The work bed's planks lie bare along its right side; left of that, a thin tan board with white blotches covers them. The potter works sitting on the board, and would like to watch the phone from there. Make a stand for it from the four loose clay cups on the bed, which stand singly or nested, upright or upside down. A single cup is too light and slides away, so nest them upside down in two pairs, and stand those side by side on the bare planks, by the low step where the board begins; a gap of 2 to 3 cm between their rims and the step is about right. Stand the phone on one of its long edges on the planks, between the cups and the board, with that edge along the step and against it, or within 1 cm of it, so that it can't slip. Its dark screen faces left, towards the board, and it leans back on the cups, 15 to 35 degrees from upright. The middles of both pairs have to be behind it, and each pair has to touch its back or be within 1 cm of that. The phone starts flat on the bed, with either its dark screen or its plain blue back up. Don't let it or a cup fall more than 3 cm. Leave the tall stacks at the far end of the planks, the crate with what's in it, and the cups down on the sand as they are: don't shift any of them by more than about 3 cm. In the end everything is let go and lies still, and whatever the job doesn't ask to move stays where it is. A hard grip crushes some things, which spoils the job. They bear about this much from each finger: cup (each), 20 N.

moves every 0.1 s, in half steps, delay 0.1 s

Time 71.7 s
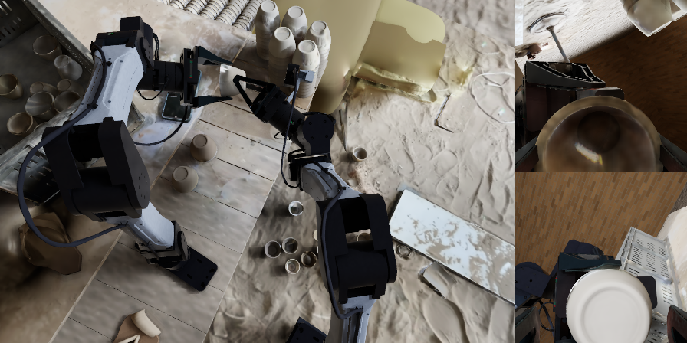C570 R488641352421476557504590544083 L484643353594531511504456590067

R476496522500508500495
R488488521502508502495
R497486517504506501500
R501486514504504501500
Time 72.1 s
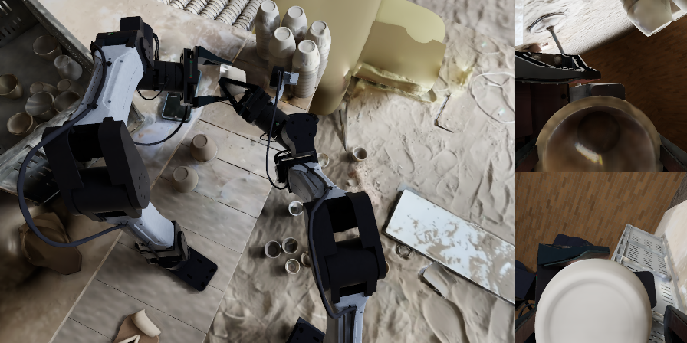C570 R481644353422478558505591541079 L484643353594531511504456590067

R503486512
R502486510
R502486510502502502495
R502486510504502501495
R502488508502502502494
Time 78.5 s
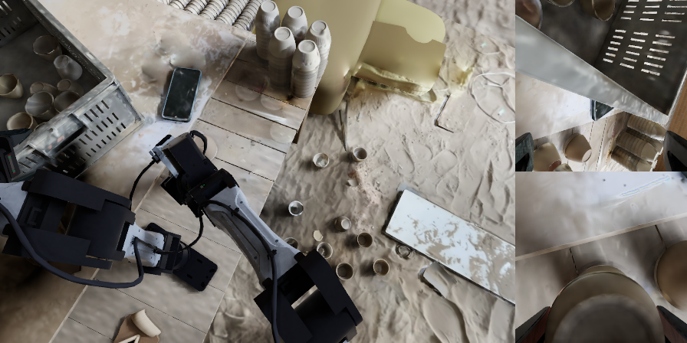C570 R453683317455580540567501574066 L390643314512567573510426566088

R479542517
R486538511
R487540507505500505500
R491538504
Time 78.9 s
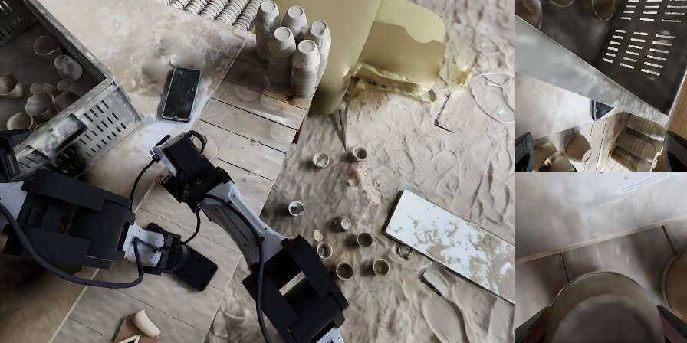C570 R451688319456581539567501574066 L390643314512567573510426566088

R491530504
R489516506
R489508506
R489506504
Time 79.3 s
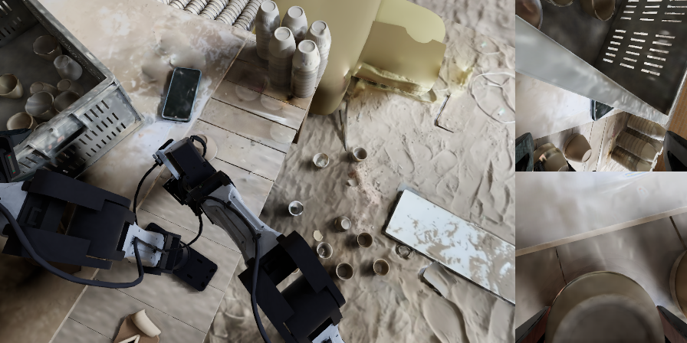C570 R451692319455580539567501574066 L390643314512567573509426566088

R491508504
R492508502500500502514
R496508499500500500513
R495504497500500500508
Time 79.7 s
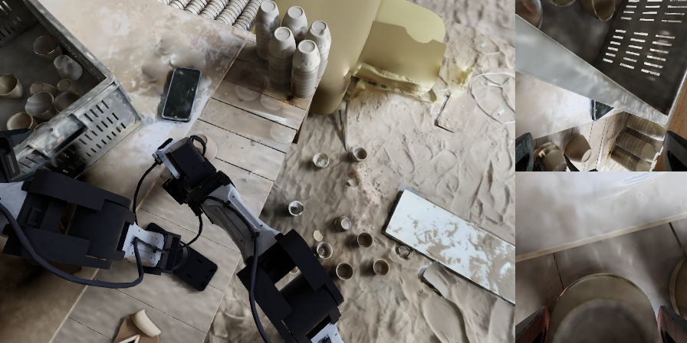C570 R450693320454579541567501574070 L390643314512567573509426566088

R497504495
R499506494
R503506495
R516474488 L541496522496518509500
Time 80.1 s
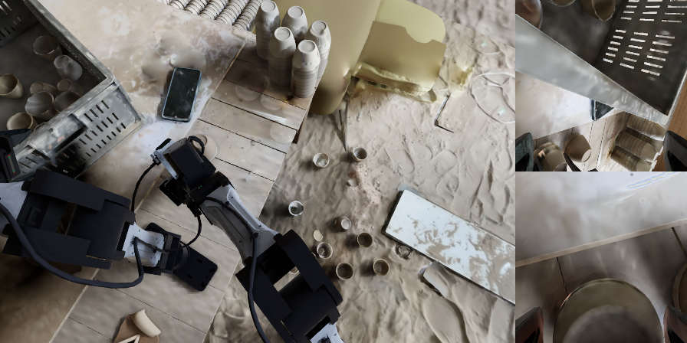C570 R449693320454579541567501574078 L390643314512567573509426566088

R526442478 L583494542490534521500
R537408472498502500500 L622490562486548530500
R541370471501504506500 L636484563484554538500
R545362480502514518500 L631486560482552541500
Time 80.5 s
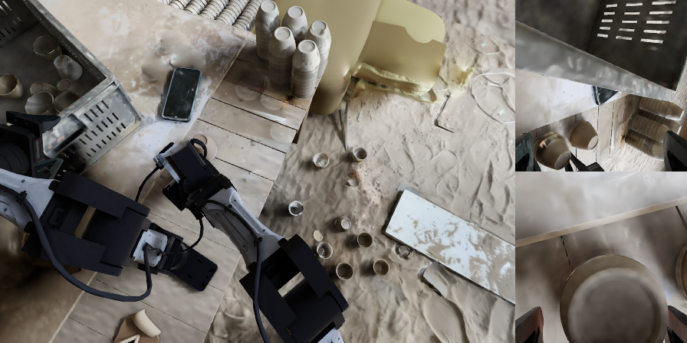C570 R452693317456581538567501574078 L401643321520570568524429566088

R552380483496526528500 L623494559480550541500
R559414487486538540495 L615500559480546539500
R557432490482546549495 L610500562480544541500
R550432495482550557494 L598498567483540543500
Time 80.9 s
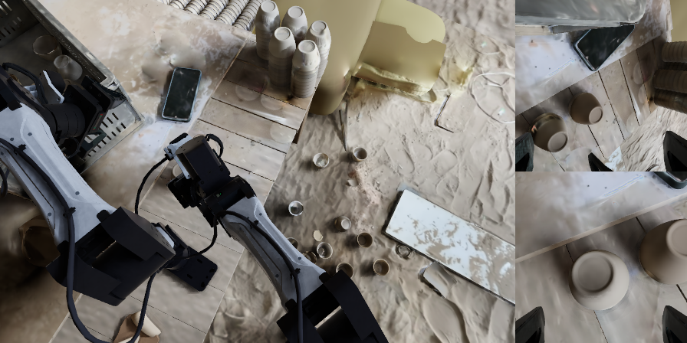C570 R461676314453576544576511564075 L430641334529581551563444553088

R541416501487552562494 L590490575485540546500
R537402509490554568494 L559512592487536546500
R535396511492554569494 L533534605487536544500
R537398512492554569494 L501560618489534543500
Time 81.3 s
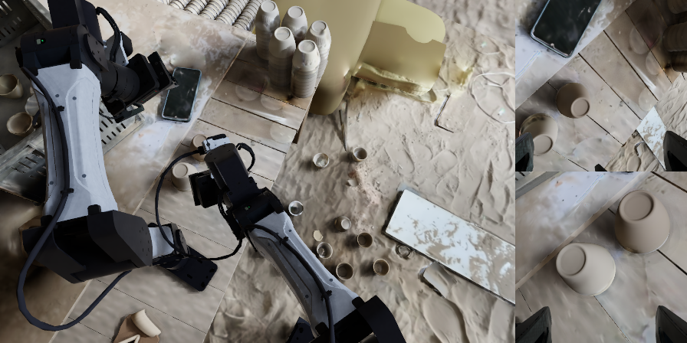C570 R470671312449569550585536538067 L449641346526590534586462534088

R541402512492554569494 L483570630491538543500
R543404509492556567494 L478574636495544542507
R545406509492556567494 L476572638496550540507
R545406509493556565494 L482570635498552537506
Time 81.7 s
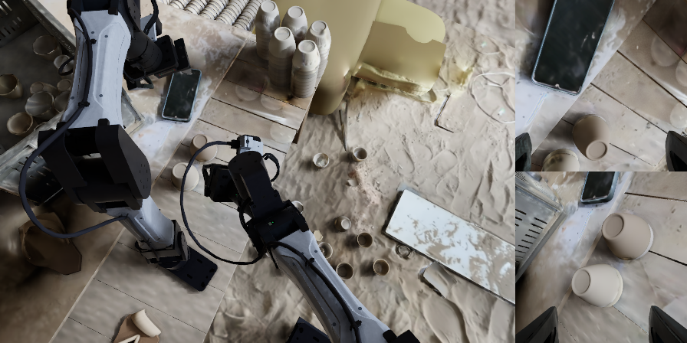C570 R477663313446558561578562510058 L450654366516596521596480519092

R550408512493556563494 L483570629496552538500
R546420513497548552494 L485574601493546532500
R539430512499538543494 L486576577492540528500
R526446509502526528494 L487566535492528522500
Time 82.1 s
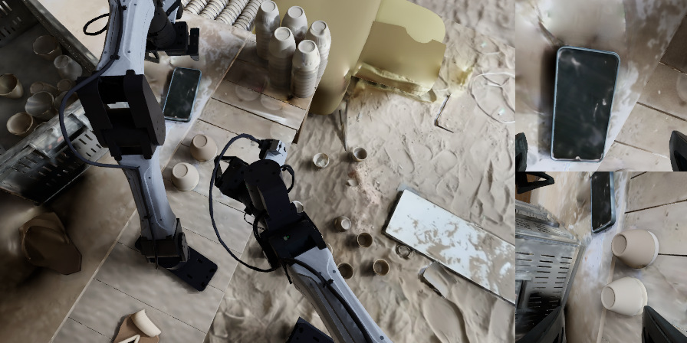C570 R482655313449549570559580487049 L449667388507598517600493497096

R518456506506516517494 L486550513495518515500
R511460506508510510494 L488526503498512511500
R511462504509506506494 L491514506500508508500
R509462504511504504494 L491506506502506508500
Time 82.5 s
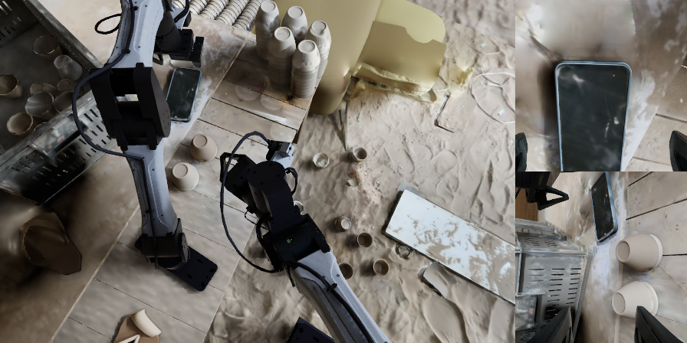C570 R484654314451548573551583480041 L449674390504599512599498488096

R509462502511502504500 L493506506501504506500
R509466502511502504500 L493506506501504506500
R507476503507502503500 L495506503501502506500
R503492503 L495506503
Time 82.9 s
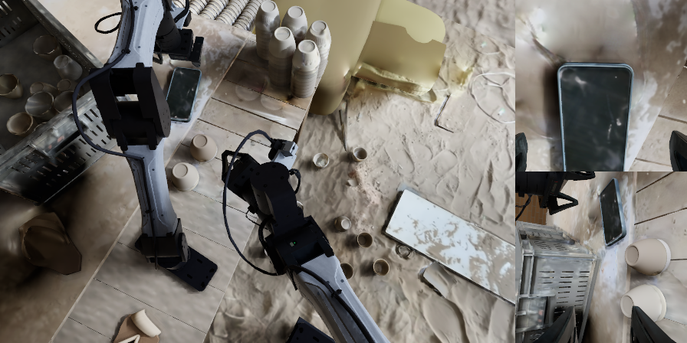C570 R485650314451544575550585483036 L448674390503599513599499487096

L496506501
L500504500
L500504498
hold
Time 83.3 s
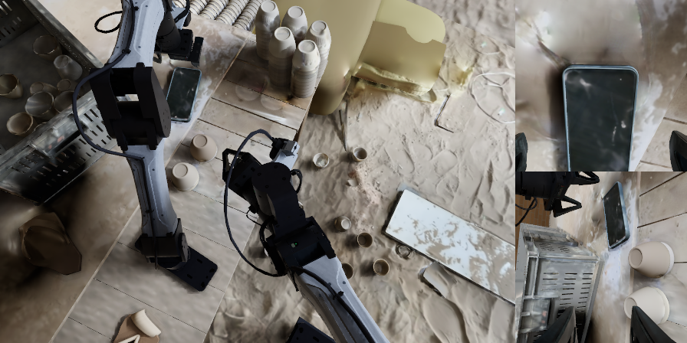C570 R485649314451543576549586484036 L448675391501599514599501487096

hold
hold
hold
hold
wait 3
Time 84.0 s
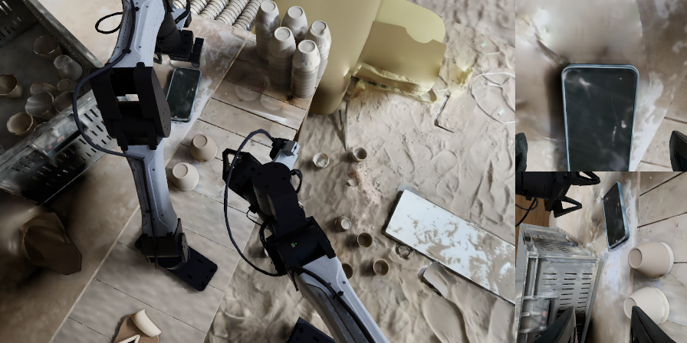C570 R485649314451543576549586483036 L448675390501599513599501486096

hold
hold
hold
L500526502500502500500
L501554504
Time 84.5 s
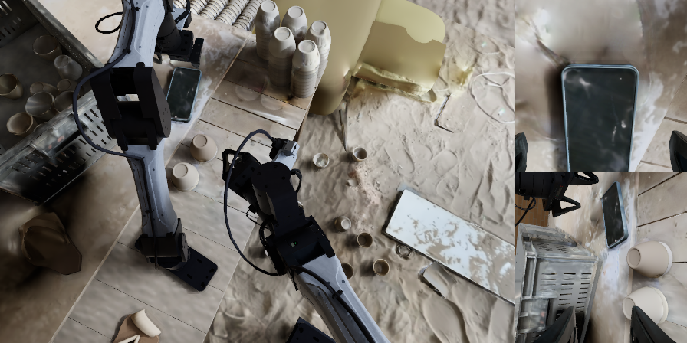C570 R485649314451543576549585483036 L448676390501599513599501486096

L501574506
L501572512
L500556520508504500500
L501548522510504500500
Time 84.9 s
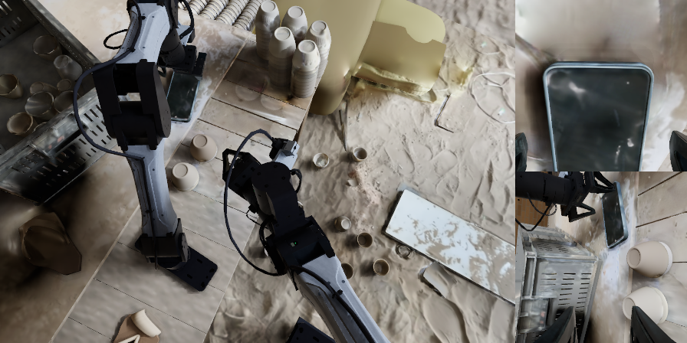C570 R485649314451543576549585483036 L448686388501600509599501486096

L500534520508502500500
L501530516506502501500
L501520512504502501496
L500516510
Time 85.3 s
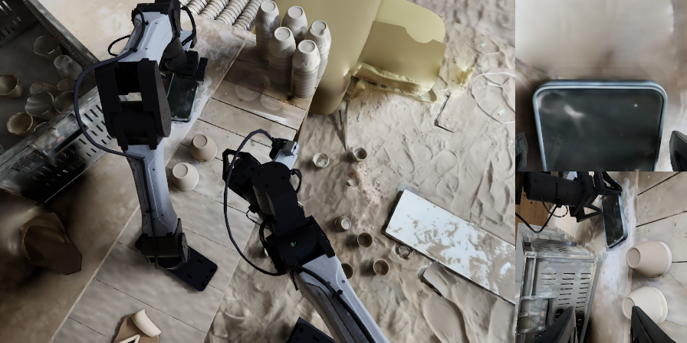C570 R485649314451543576549585483036 L448692390501599512599501485096

L501514506
L501510504
L502510502
L502510500
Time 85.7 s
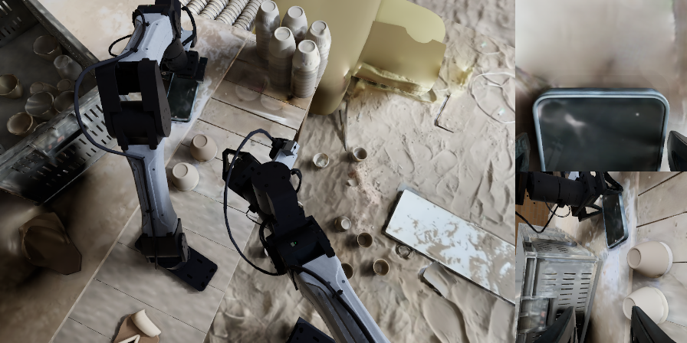C570 R485649314451543576549585483036 L448693391501599514599501485093

L502510500498500500493
L500510500498500500493
L500506500498500500486
L500502500500500500486
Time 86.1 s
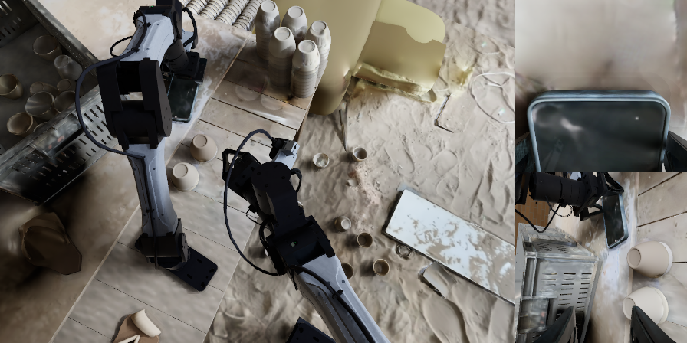C570 R485649314451543576549585483036 L448694391501599513599501485084

L498500500500500500487
L498500500500500500491
L498500500500500500493
L498500500500500500493
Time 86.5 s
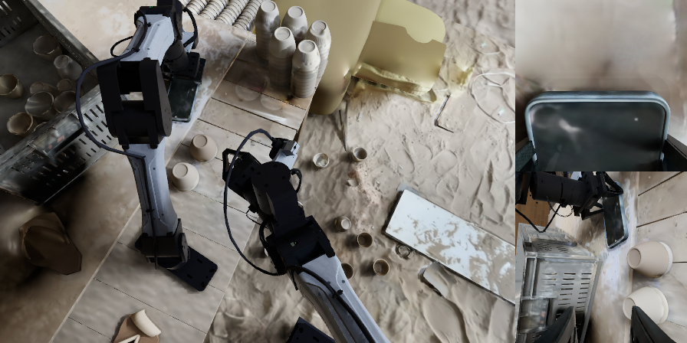C570 R485649314451543576549585483036 L448694391501599513599501485077

R482510528 L498468500
R461520557502500502500 L500438500
R460522560 L508406488501502496490
R469512546505502503500 L515380474502506491490
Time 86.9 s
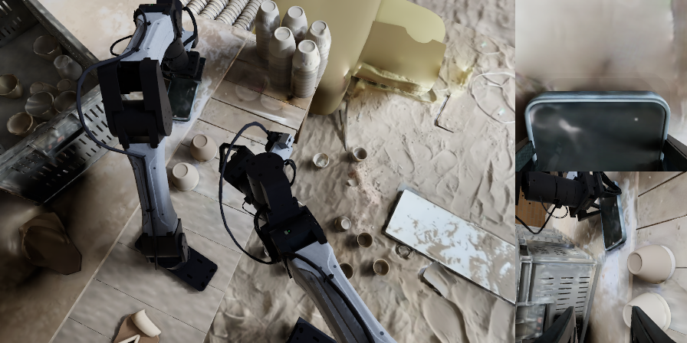C570 R483651318451544575550585482036 L448694391501599512599501485077

R480490521509502504500 L534370440500512480490
R484476512511502506500 L553350411500516469490
R489478506509502504500 L569336393502522461490
R493486504505502503500 L578340379503524454490
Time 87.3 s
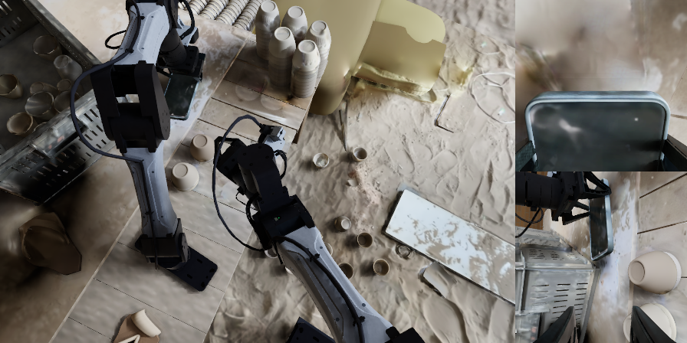C570 R480654323452544575550585482036 L451681384508599508598494480077

R493488504 L588374365497526449490
R494490501 L596408355494530444490
R494494501 L599438352492530442490
R496496501 L602452357495530440490
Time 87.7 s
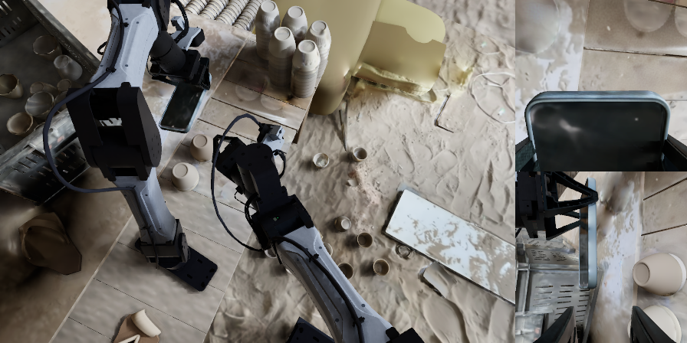C570 R480653324452543576549585483036 L461667365528596503592474469077

L587454389499524447490
L573452419505520456490
L551450460509512467490
L536454478509506476490
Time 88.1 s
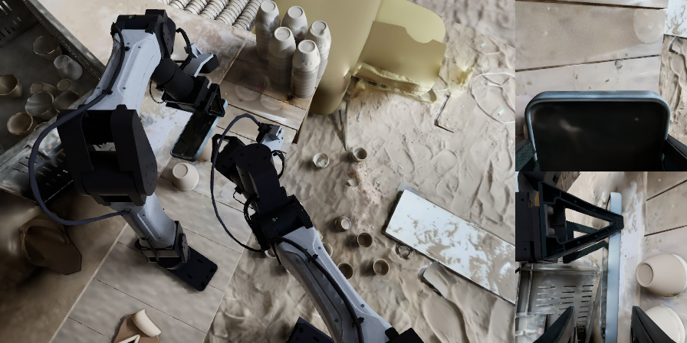C570 R479653324452542577549586483036 L471667349546589494581456462077

L526456488508502482490
L522458489507500484490
L520460488507500484490
L520460488507500486490
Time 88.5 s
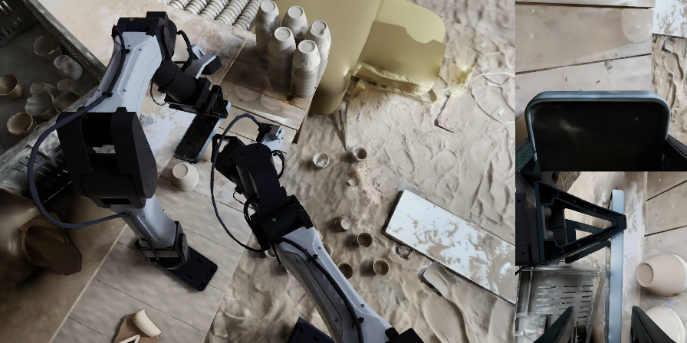C570 R479653324452542577549586483036 L473666348549587494579453460077

L517464486505500487490
L512476489502500491490
L509490492497500495490
L503502495
